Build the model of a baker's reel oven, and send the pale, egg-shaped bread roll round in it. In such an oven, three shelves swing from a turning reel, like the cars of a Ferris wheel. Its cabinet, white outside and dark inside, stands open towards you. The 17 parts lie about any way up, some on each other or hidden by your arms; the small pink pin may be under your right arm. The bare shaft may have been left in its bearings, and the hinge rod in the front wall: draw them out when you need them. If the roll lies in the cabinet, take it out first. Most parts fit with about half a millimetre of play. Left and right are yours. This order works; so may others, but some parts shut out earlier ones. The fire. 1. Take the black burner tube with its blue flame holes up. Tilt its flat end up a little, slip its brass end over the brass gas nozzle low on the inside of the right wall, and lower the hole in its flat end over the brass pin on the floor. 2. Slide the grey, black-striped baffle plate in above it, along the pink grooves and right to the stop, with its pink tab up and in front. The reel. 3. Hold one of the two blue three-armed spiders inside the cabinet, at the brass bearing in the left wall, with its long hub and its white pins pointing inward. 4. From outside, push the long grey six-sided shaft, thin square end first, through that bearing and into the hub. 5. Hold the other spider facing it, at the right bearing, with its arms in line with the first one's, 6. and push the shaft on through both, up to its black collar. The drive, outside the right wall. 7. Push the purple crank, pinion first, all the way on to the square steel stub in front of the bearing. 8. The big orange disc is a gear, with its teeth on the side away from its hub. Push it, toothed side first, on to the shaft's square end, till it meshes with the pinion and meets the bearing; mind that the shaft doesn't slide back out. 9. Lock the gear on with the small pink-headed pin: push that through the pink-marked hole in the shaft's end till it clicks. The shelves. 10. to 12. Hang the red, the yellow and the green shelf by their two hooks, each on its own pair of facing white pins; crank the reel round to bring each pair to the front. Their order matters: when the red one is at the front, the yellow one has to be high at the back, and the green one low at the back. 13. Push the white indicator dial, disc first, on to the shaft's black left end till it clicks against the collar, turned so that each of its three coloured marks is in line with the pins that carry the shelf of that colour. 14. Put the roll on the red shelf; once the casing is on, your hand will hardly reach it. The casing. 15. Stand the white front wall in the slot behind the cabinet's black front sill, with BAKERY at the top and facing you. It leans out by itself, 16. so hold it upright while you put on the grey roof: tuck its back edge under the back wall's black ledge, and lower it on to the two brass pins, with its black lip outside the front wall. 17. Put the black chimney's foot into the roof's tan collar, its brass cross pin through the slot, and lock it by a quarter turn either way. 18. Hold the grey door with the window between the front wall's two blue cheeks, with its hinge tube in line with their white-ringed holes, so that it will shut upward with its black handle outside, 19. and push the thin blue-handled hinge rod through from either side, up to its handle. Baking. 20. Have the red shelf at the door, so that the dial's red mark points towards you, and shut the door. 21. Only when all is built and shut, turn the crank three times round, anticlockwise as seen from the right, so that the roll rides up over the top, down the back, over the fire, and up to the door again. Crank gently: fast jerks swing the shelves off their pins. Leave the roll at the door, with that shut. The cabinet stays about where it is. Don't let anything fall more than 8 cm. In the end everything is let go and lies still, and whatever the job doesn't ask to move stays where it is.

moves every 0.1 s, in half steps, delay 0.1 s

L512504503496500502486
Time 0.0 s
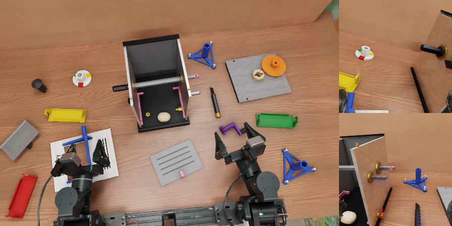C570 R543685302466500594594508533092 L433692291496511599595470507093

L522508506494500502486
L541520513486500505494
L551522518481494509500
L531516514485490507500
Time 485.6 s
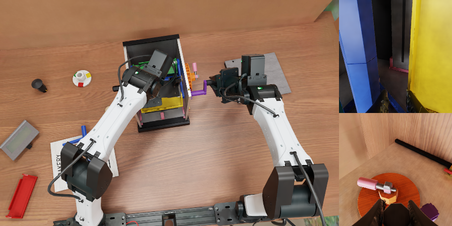C570 R531693345449570550512564424018 L480699335492594534515535407019

L516418471509500493500
L520396471513502489500
L520384473517502487500
L518386471517504485500
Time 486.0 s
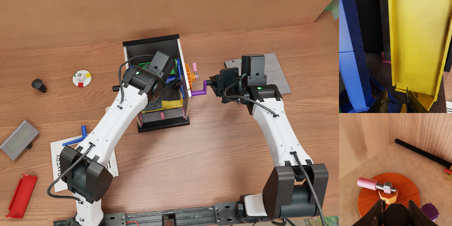C570 R531693345449570550512564424018 L481694330490595531514532406019

L516392471519508483500
L514398469519510481500
L502396466519512481500
L491396461519514483500
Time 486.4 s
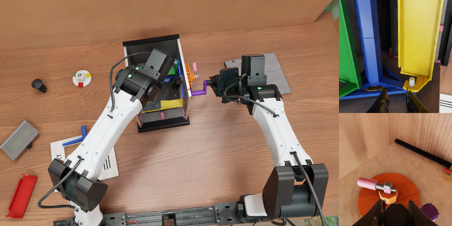C570 R531693345449570550512564424018 L481682327495592538514538409019

L465402451517510487513
L442412444515504491513
L426434444508498495506
L419450450506494498500
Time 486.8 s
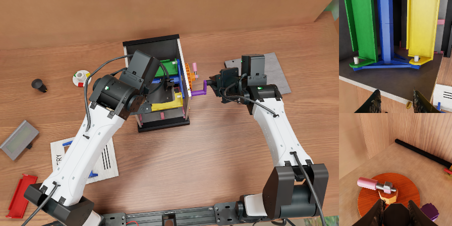C570 R531693345449570550512564424018 L475669321499588547515546413032

L421464452504494500500
L448478464
L446484470500494502500
L434492475498492502500
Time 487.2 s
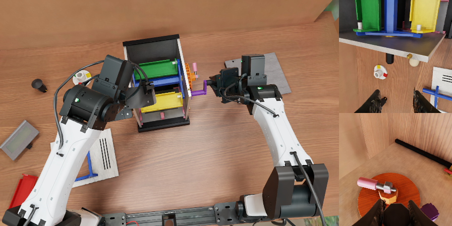C570 R531693345449570550512564424018 L464664317496587549519548415032

L422496474498488504500
L417500480498486502500
L421508484496486502500
L419516490494486502500
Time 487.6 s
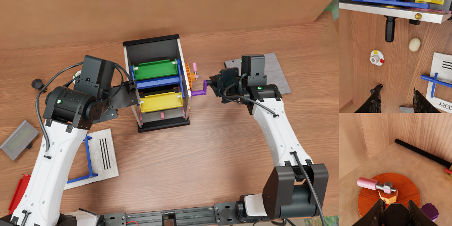C570 R531693345449570550512564424018 L451665316489588546526547416032

L449510490496492500500
L450510492496492498500
L444514494494490498500
L428522495492486495500
